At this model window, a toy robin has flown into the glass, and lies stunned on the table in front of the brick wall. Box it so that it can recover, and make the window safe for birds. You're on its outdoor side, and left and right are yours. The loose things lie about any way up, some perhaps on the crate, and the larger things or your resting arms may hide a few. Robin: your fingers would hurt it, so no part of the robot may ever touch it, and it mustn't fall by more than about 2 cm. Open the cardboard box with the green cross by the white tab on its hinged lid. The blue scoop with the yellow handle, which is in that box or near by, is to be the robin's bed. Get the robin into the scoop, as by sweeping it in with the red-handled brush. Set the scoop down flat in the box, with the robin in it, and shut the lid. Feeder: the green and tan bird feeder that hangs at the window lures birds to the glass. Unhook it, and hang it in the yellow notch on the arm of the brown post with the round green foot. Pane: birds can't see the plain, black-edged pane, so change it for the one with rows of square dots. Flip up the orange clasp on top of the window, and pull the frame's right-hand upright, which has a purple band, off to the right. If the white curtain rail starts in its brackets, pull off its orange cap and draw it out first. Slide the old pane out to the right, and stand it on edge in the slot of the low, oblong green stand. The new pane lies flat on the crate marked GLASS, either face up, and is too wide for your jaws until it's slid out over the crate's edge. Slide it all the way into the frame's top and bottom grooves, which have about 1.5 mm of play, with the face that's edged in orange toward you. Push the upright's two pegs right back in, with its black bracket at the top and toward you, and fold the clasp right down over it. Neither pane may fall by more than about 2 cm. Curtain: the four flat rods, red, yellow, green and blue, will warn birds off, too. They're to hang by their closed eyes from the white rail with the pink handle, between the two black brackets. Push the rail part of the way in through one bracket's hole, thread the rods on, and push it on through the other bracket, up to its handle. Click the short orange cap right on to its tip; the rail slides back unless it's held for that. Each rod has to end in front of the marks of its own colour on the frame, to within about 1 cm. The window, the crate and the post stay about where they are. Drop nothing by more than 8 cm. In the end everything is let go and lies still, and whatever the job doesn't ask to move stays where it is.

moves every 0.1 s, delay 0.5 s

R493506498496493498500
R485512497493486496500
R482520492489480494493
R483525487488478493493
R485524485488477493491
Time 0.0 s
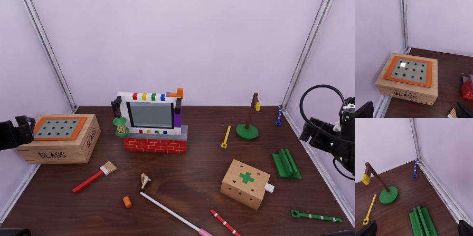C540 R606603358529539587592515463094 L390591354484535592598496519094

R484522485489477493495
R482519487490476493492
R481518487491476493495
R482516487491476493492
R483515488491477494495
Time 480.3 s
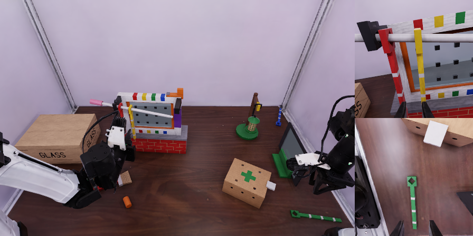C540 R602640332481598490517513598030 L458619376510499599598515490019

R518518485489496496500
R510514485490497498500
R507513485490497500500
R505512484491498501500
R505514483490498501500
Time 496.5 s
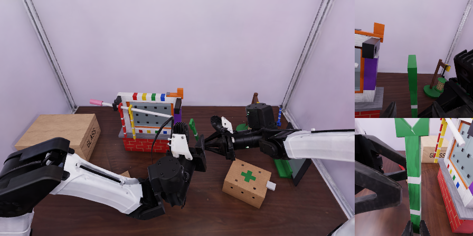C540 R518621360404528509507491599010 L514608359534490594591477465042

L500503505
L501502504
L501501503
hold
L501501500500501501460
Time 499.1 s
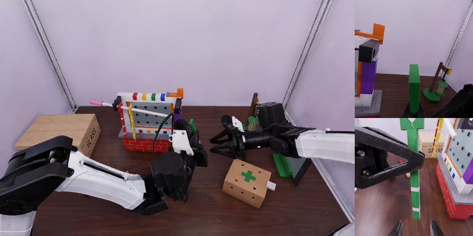C540 R528620360405531511509492599033 L515607361532490594590474466006

R479446529503517510500 L470529523497490523494
R483450525504514509500 L473523520498491519494
R483451523504513509500 L468521519498490519494
R484453521504512509500 L465518518498489519494
R484456518505510508500 L467516515498490518494
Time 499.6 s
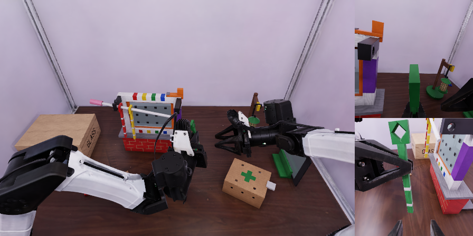C540 R528617363406529518518496598033 L514611363532494595593482468006

R483463516504508507500 L466513517498489517494
R483474515502507505500 L468508516499490514494
R486481513501505504500 L474504512500492511494
R488483510501503504500 L478499513500494508494
R490482507502501504500 L483493513500495506494
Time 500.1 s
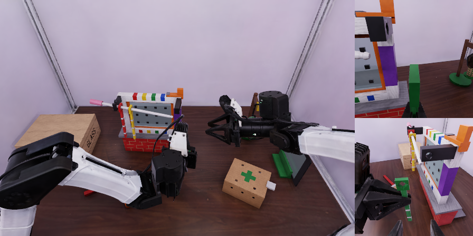C540 R521606368408524530530498595033 L505622371523503597597505477006

R492479506504501505500 L488487512500496503494
R493478506505501504500 L493483510501497500494
R495479507505501504500 L497478508502498497494
R496479507506501504500 L500473507502498495494
R496479507505501504500 L499473507502498495494
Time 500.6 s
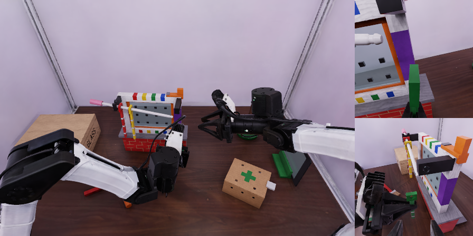C540 R517606369409525532534502594033 L499626376516507598597518483006

R496479507506501504500 L498474507502498495494
R496481506505501504500 L498476505502499495494
R498487504504500503500 L498475504502499494494
R499495502 L498476503502499494494
L497477503502499494494
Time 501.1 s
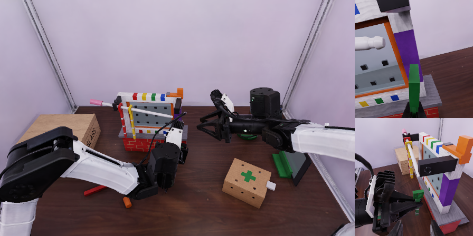C540 R516605369408524532534502594033 L498626378514508599597520484006

L496477503502499494494
L496478503502499494494
L495478503503498494494
L495477503503498494494
L496479502503498494494
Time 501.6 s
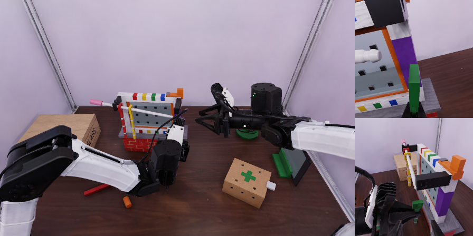C540 R515600371408519534534499594033 L499624379515508599597519484006

L497483502502499495494
L498491501501499497494
hold
L500502500
L500503500
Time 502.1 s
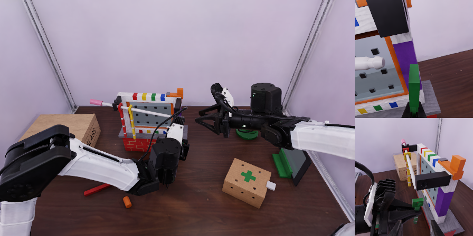C540 R515600371408519534534499594033 L499621380515507599597517484006

L500503500
L500503500
L500503500
L500503500
L500503500
L501503500
L501503500
L501503500
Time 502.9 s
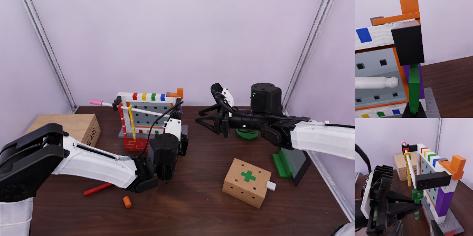C540 R515600371408519534534499594033 L498618380515506599598514485006

L501503500
L501503500
L501503500
L501503500
L501503500
L501503500
L500503500
L500502499
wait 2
L497499501501500500494
L493497502503499500494
L494498502
L494500501
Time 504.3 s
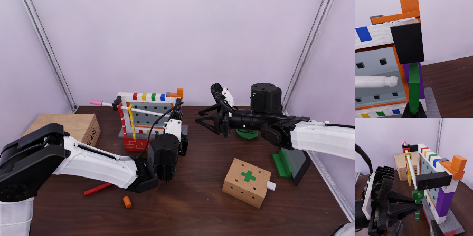C540 R515600371408519533534499594033 L498618380514505599598514485006

L494505501500499503494
L494506501500500503494
L494506501499500503494
L494506501499500503494
L492504501500497503494
L491501500500496503494
L492499499500496502494
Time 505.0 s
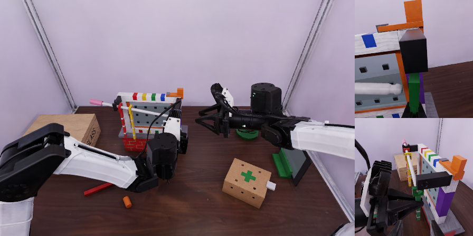C540 R515600371408519533534499594033 L498616380514502599598511485006

L493500499500496501494
L495499499
L496499499
L498499499
L498499499
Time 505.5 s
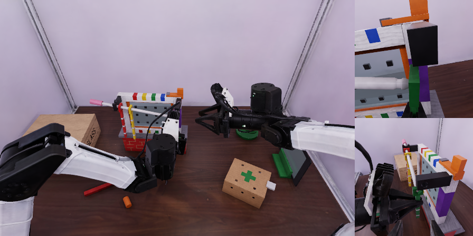C540 R515600371408519533534499594033 L496618381512503599598514488006

hold
hold
hold
L500498499500504500494
L501497500500507499494
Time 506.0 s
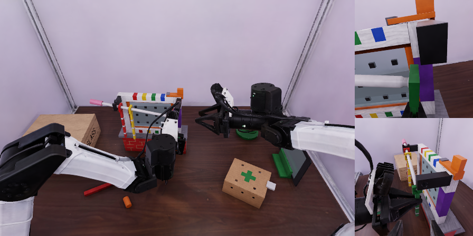C540 R515600371408519533534499594033 L495618381509503600598514490006

L498497500500506500494
L495496502500504500494
L493496502
L494496502
L496497502
L498497501
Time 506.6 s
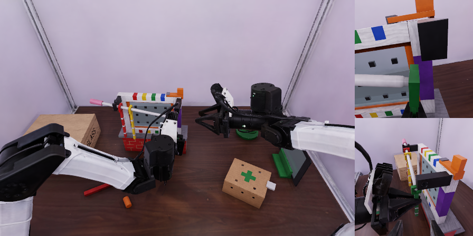C540 R515600371408519533534499594033 L495618381513503599598515487006

L498497501
L498497501
L498497501
L498497501
L498497501
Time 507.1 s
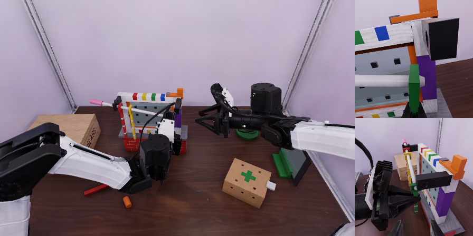C540 R515600371408519533534499594033 L493618381514503599598515486006

L498497501
hold
hold
L502499499
L502499499
L502499499
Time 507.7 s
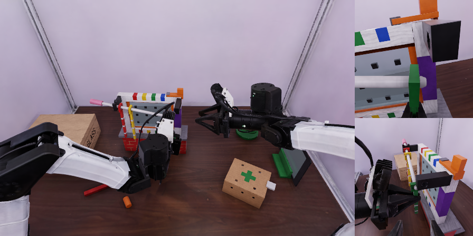C540 R515600371408519533534499594033 L493618381514503599598515485007

L502499499
L502499499
L502499500
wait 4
L495501501499499500509
L488502502
L481499505
L474497507500498499500
L467497508
L466497506
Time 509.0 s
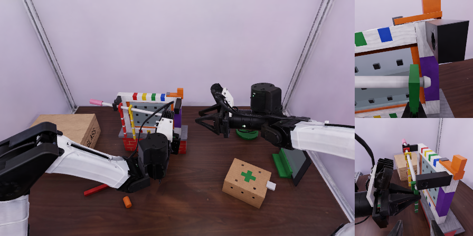C540 R515600371408519533534499594033 L492618381514503599598515486007

L467499504
L471499503
L476500502
L485501501
L488502500500502499500
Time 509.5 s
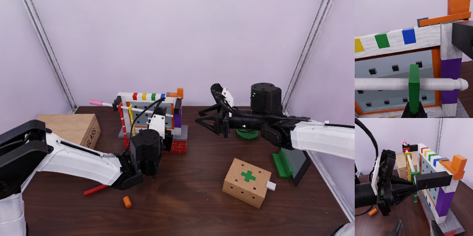C540 R515600371408519533534499594033 L483616384510504599598516490007

L489503501
L488503501
L489503501
L490504501500500500500
L491504500
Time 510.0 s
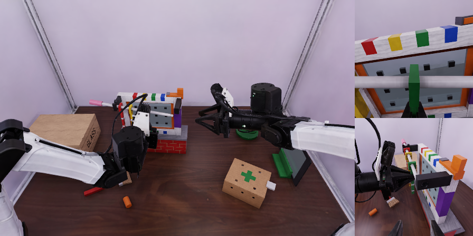C540 R515600371408519533534499594033 L474615385510504599598515490007

L489504500
L489504500
L491505501
L495505501
L498505500
